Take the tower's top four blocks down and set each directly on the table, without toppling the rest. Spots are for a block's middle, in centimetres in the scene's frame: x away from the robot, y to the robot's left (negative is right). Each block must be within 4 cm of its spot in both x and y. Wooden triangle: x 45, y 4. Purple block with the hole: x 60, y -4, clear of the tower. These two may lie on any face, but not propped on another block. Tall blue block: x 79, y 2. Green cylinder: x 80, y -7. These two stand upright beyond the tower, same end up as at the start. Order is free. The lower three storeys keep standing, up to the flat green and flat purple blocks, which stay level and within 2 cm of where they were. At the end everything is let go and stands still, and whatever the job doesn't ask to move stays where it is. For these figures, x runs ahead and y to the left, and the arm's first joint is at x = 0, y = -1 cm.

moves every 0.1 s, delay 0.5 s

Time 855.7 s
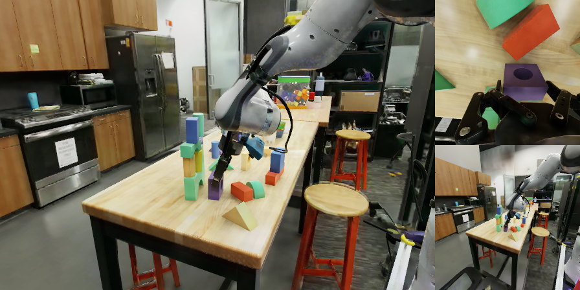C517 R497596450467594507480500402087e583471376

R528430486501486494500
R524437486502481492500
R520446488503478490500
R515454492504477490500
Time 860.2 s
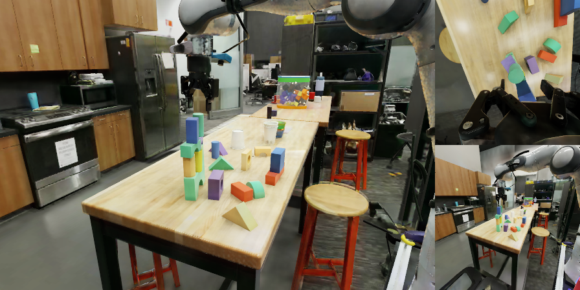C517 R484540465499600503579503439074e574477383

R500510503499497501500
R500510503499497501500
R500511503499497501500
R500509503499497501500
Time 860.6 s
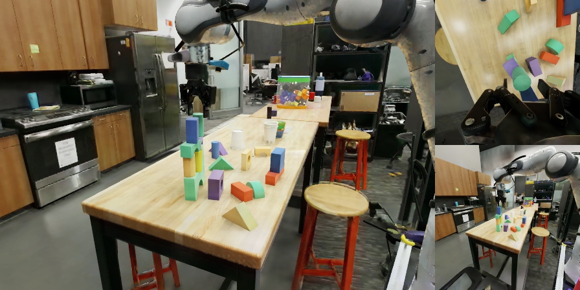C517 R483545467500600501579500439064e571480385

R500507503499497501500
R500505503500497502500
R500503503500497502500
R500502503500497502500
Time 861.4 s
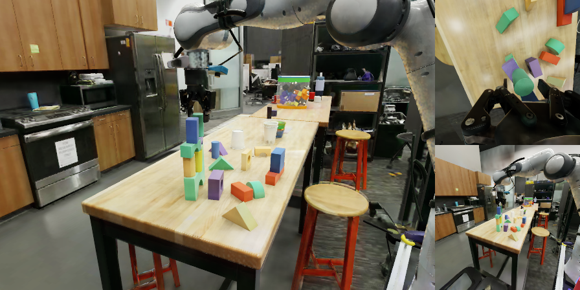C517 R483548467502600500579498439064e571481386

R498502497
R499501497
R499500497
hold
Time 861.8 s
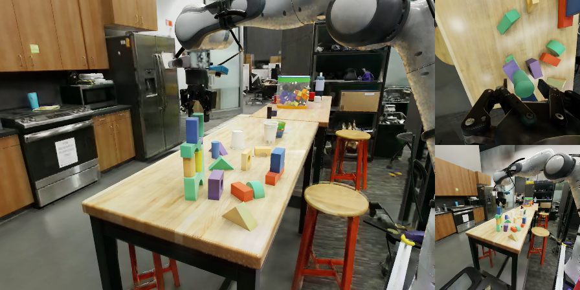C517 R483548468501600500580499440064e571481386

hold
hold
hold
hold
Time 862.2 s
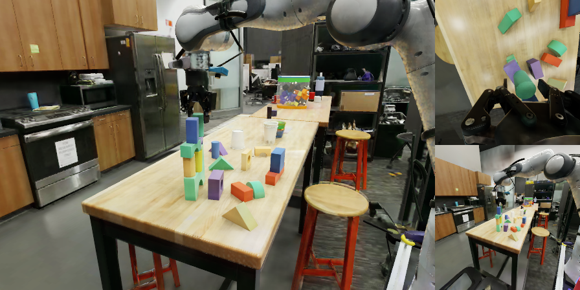C517 R483549468500600500580500441064e571481386

hold
hold
hold
hold
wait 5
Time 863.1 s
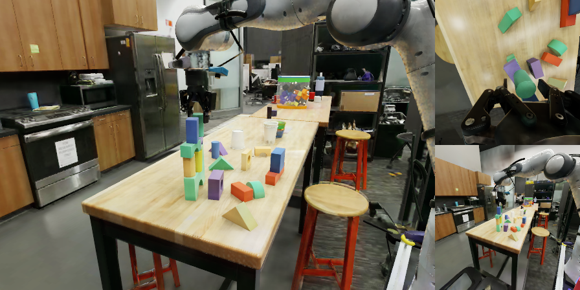C517 R483549468500600500580500441064e571481386

R500500500500500500460
R500500501500500500460
R500500501500500500460
R500499501500500500460
R500499500500500500460
R500499500500500500465
R500496500500500500466
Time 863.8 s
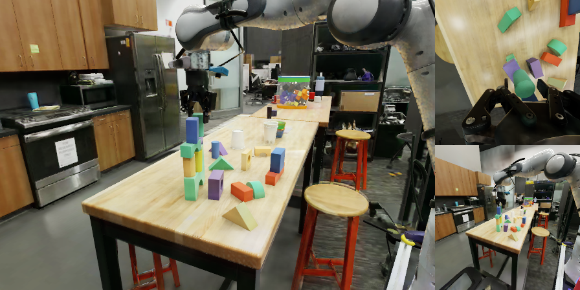C517 R483549468500600500580500440052e571481386

R501492499500500500466
R497483503500498500490
R492474508501497500490
R486476515503492500490
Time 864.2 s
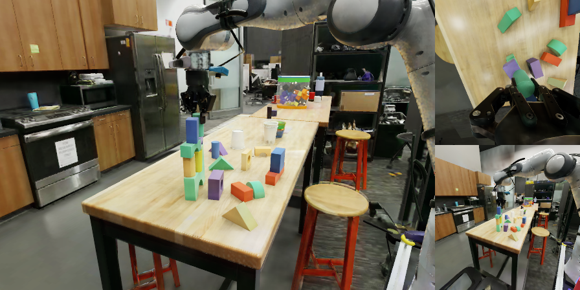C517 R483548468500600500580500440034e571481386

R480482522504488501490
R472493530506482501490
R468501537508479501490
R466509541509477501490
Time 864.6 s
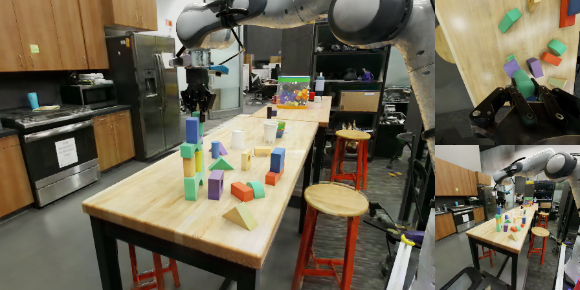C517 R483545468499600501580501441034e571481386

R466512544510476502490
R467522542509475502490
R470530540508475501490
R476540533506477499490
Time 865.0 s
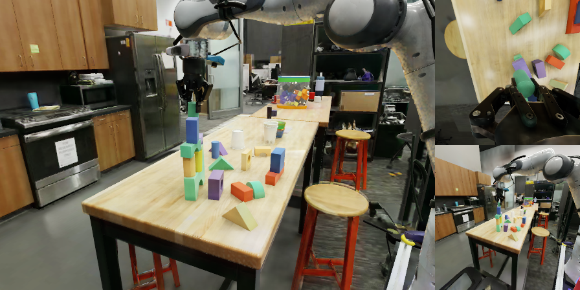C517 R477539472494600505588507452034e569484388

R480547526504480498490
R484549521503482497490
R486549517503484497490
R489549515503485496490
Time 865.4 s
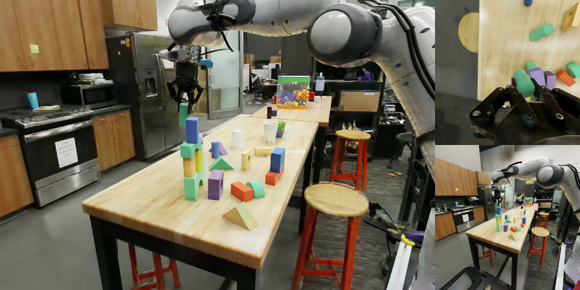C517 R469544481489599509596513475034e564491394

R490549513503485496490
R492550511502486496490
R493551510501486495490
R495550510501487495490
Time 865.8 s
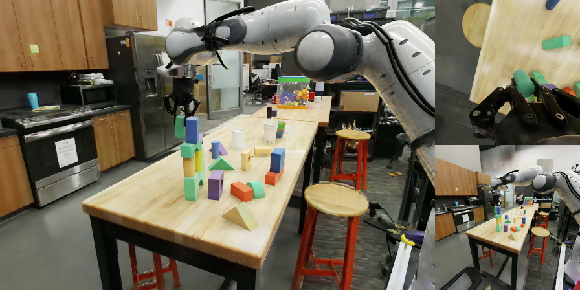C517 R464558486488599508599513492034e561499398

R497548507500489495490
R499543505500491495490
R500536504500493495490
R500529504500494495490
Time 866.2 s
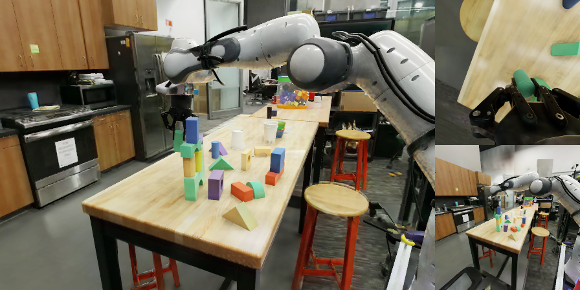C517 R463570487490599507599510504034e559504401

R501523504500495496490
R502519504500496496490
R503517503500496495490
R503515503500496495490
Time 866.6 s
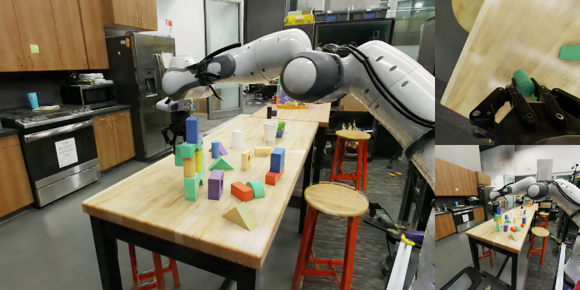C517 R463584486493600503599506512034e557510403

R503514502499496495490
R504514502499497495490
R504514502499497495490
R504512502500497496490
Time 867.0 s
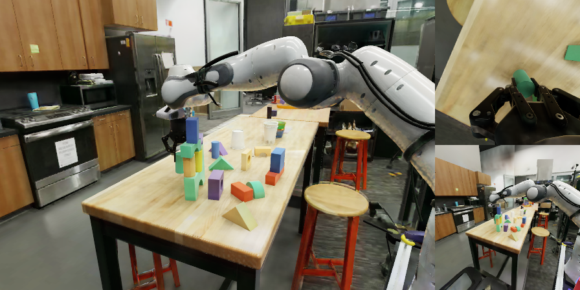C517 R463590485495600501599505515034e555513404

R503510503500497496490
R502507503501497497490
R502505503501498497490
R502505504501498497490
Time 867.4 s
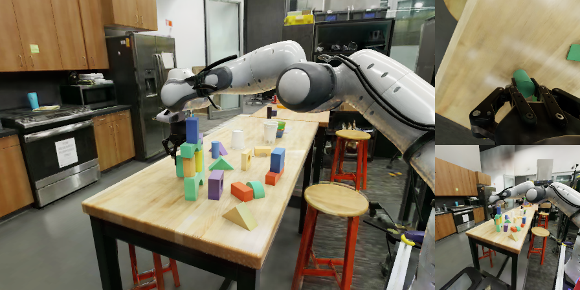C517 R464593485497600499599503516034e555515404

R503505504501498497490
R502504503501498497490
R501502503
R500501503
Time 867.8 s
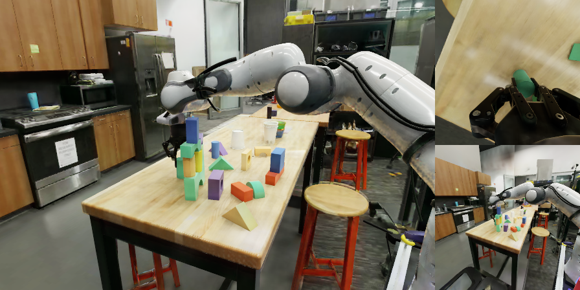C517 R464594484497600499599503517034e554516405

R500501502
hold
hold
hold
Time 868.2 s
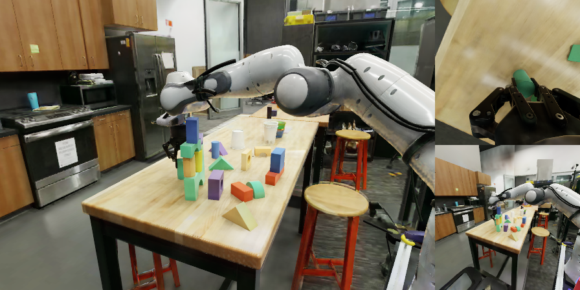C517 R464595485500600500598500519034e554518405

hold
hold
R500500499500500500532
R500500499500500500532
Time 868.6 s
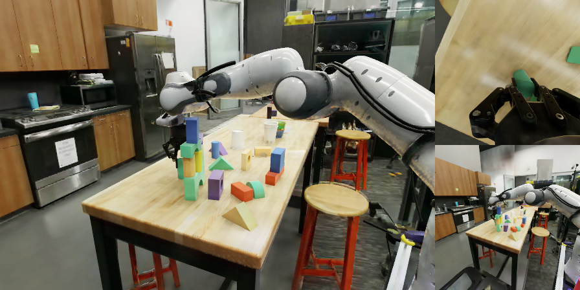C517 R464596485500600500598500519034e554519405

R500500499500500500532
R500499499500500500524
R501487498500500500524
R502475497500500500515
R506455498501501501513
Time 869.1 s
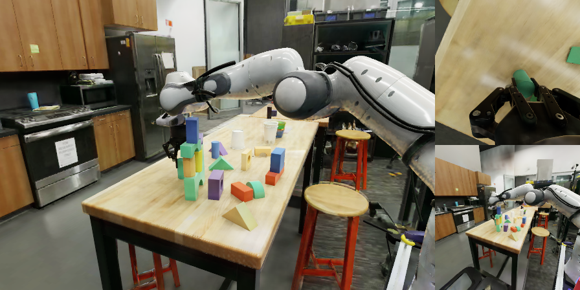C517 R464596485500600500598500519037e554519405

R510437498502503502506
R520426502501507502507
R530422505500512501500
R537424501499516500500
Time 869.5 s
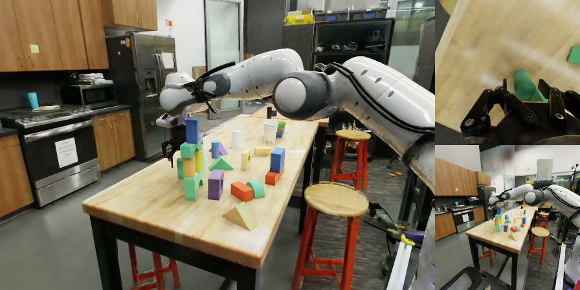C517 R464596485500600500598500519070e554519405

R538427497498519500500
R531433478497517500500
R525437461496516499500
R516444443495512499500
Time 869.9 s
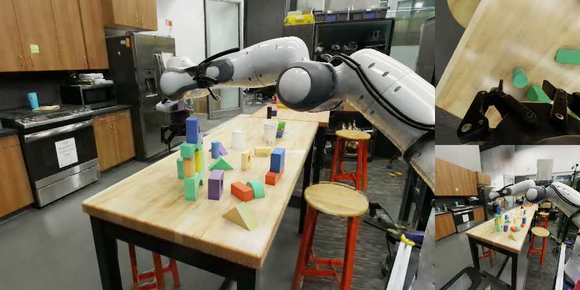C517 R466577488498600504599502516081e556512404

R511449431495510499500
R508453424495509499500
R509456421496508499500
R511460426496507499500
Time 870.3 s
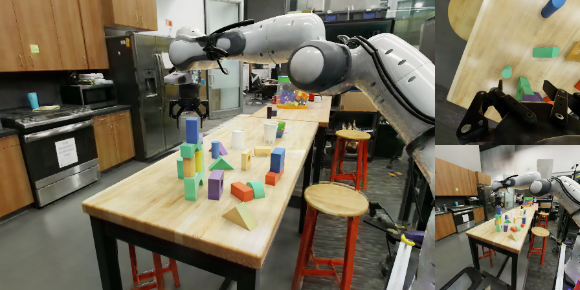C517 R474558489498600505600502503081e561503402

R512464432496507499500
R513477452496506500500
R512489469496505500500
R511499483496505501500
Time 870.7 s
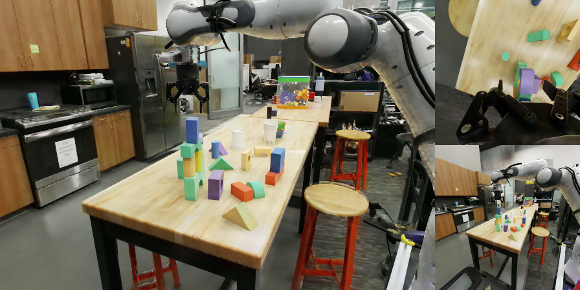C517 R474540471500600503600501496081e565489393

R508503489496505501500
R507503491496504501500
R505501492497504502500
R505499493498503502500
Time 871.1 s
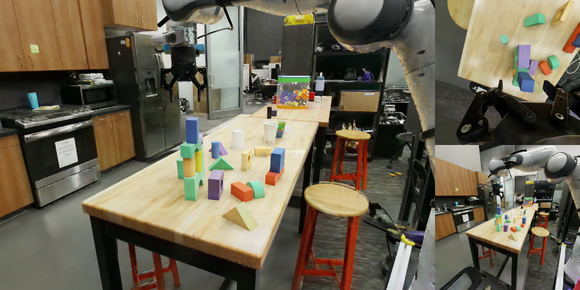C517 R475531457501600503600499494081e569482385

R504497495
R501498498
hold
R498501501
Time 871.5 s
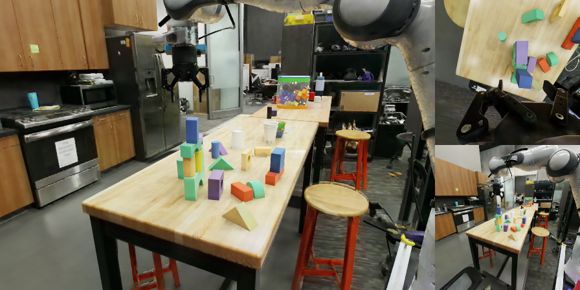C517 R476532455501600501600499492081e571480384

R497502502
R498501502
R498500502
R498500502
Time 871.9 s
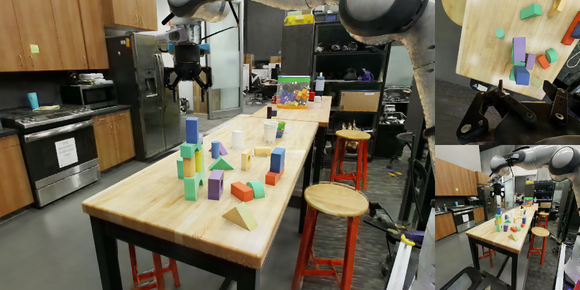C517 R478531454500600499599500490081e572478383

R498500502
R499500502
R499500502
R499500502
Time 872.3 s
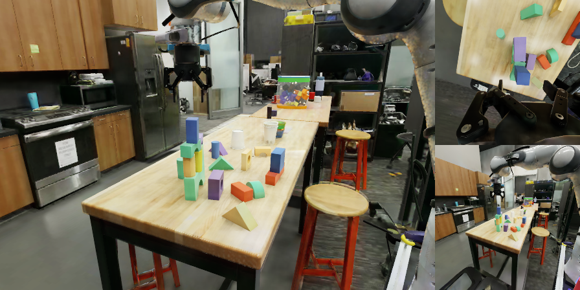C517 R477531454500600500599500490081e573478383

R502510497
R505520493500501500500
R507529491500501499490
R509532489500502499490
R511528489500502499493
R511520490
R511514492500501500493
R509510493500501500493
R508509494500501500493
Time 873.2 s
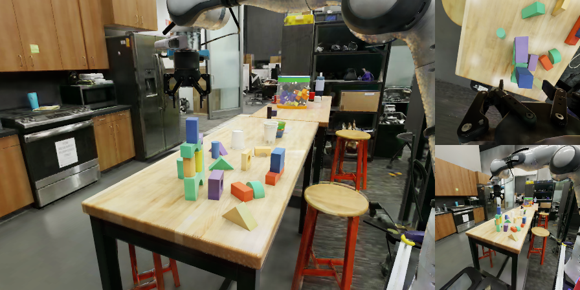C517 R477537454500600500599500489075e573478382

R507509494
R506509494
R506508495
R506507495
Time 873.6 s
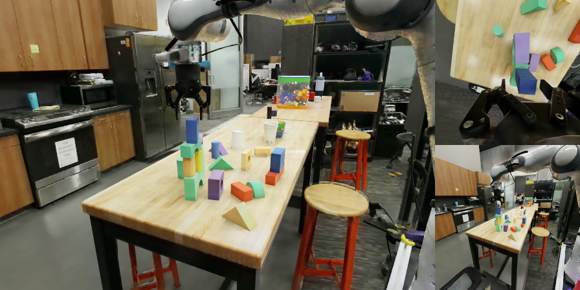C517 R478544452501600500599499488069e574477381

R506504495
R505501495
R505499495
R505498495
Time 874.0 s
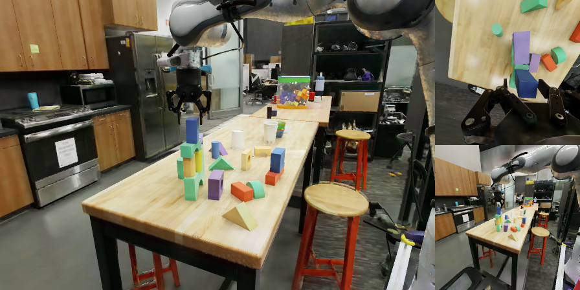C517 R478548452501600500599499488064e575476381

R505498495
R505498495
R504498496
R503499497
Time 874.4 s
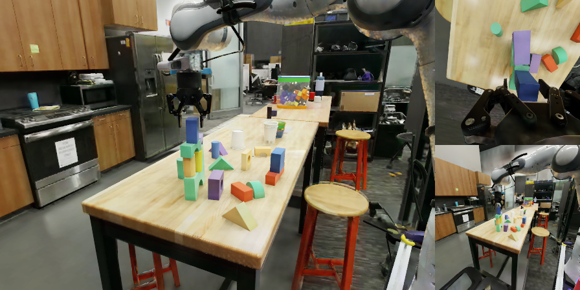C517 R478549452501600500599499488064e575476381

R502500498
hold
hold
hold
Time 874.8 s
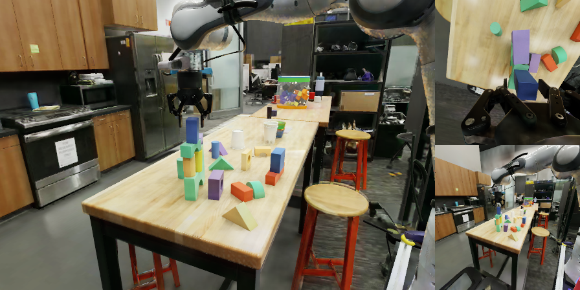C517 R479549451501600500599499488064e576476380

hold
R498500501
R498500501
R498500501
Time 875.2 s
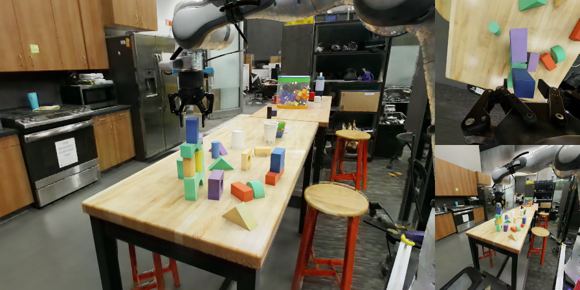C517 R480549451501600500599499487064e576475380

R498500501
R498500501
R498500501500500500460
R498500501500500500460
R498499501500500500460
R498499501500500500460
R498499501500500500460
R498499501500500500466
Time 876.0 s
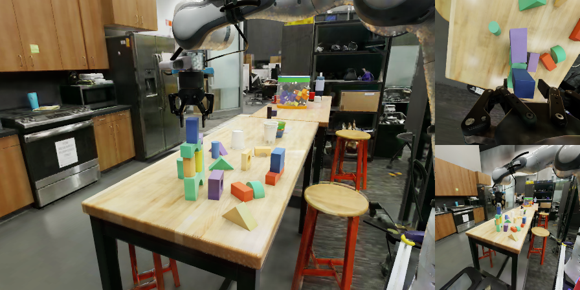C517 R480549451501600500599499487063e576475380

R499496500500500500466
R500493500500500500466
R494484502
R489476505500500500490
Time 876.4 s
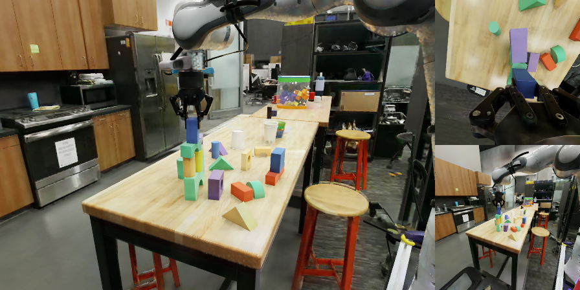C517 R480549451501600500599499487033e576475380

R478480511501499502490
R467488516502499503490
R466498516502498502490
R463509519502498501490
